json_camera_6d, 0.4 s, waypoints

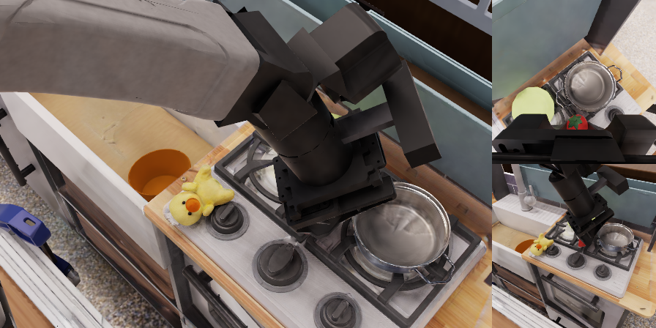R 72 52 636, 46 46 76, 11 82 -57, 36. Camera 598, 0 -56 -83
{"arm": {"position": [0.072, 0.052, 0.636], "rotation": [0.882, -0.343, -0.323, 0.110, 0.817, -0.566], "gripper": 0.036}}

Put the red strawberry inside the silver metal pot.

{"arm": {"position": [0.089, 0.014, 0.590], "rotation": [0.849, -0.405, -0.339, 0.174, 0.821, -0.544], "gripper": 0.000}}
